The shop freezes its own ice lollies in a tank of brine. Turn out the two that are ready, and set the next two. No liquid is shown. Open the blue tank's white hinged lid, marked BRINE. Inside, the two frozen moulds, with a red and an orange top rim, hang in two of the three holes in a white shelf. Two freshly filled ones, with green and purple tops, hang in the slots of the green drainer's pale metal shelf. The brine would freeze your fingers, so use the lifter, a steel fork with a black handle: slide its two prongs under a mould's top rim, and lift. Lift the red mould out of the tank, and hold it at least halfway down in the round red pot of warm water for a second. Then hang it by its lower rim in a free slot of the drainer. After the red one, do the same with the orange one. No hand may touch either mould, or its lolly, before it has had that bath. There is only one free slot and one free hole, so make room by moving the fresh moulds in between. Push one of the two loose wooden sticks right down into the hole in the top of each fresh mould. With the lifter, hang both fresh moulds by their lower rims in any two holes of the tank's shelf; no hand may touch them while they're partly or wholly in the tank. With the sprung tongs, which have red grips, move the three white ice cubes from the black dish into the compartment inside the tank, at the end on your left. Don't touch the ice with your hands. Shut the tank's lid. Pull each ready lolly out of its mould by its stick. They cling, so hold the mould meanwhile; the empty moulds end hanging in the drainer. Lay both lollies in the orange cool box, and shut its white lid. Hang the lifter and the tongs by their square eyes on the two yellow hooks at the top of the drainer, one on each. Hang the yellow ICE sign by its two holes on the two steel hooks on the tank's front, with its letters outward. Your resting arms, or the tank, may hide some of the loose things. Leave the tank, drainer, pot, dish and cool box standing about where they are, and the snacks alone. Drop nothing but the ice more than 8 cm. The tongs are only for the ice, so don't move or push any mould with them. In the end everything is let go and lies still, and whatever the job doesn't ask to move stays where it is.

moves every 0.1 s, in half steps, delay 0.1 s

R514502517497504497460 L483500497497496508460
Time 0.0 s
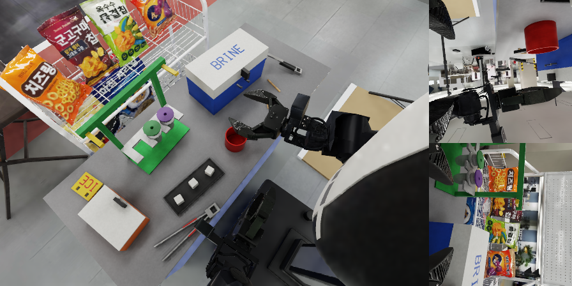C565 R510635348415512552551494586093e648603294 L540650289552503586511401497094e556610190

R529502533493510496460 L463502494494490514460
R554500562489518491460 L435504488490482524460
R572502583483524488464e536476526 L415504484485476534465e517486478
R578498592483526488481e536476532 L397502480484472541481e520482475
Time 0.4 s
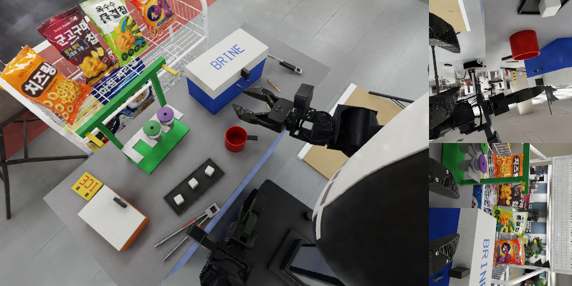C565 R520637359423523560561499579050e651601295 L528651288539518590528404507050e559608189

R574496587487522487490 L390504473482470545490
R558496566490518490500 L390502476482470545500
R543494550493514493500 L391502477481470544500
R521496524496508499500e508494514 L389502477482468545500e522482482
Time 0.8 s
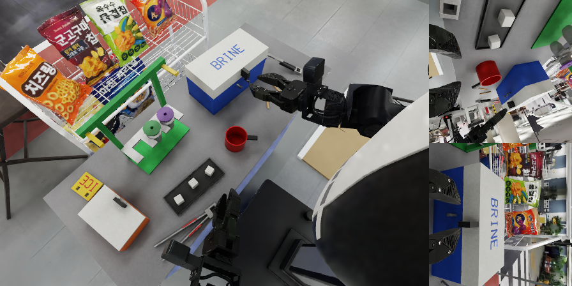C565 R532638373434534567571500571040e655598298 L504652283509539592554421528041e564605187

R507496510e508494520 L391500477482470545500e519480476
L397506474481472544500
L396502479482472542500
L399504479482470542500e506492492
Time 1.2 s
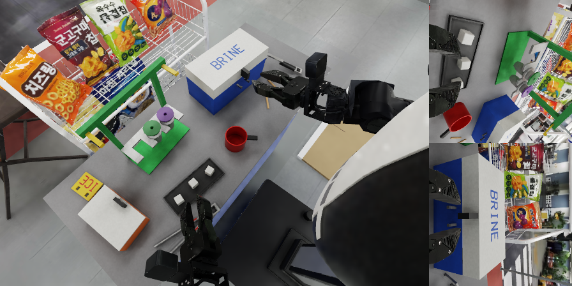C565 R533637374435534567572500570040e656597300 L479652278473548583568448552041e567603185

L397502480484472544500e497496491
L403510480481474541500
L398508481482472542500
Re504498513 L405500489485474539500e472518508
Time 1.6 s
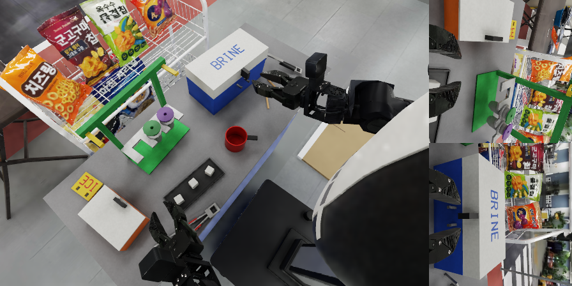C565 R533637374435534567572500569040e656597300 L455652273440543567566480572041e566604185

Re504498513 L414506489487476535500e458520499
L436502495490484527500
L458506499493490515500
L477500502497494508500e476506493
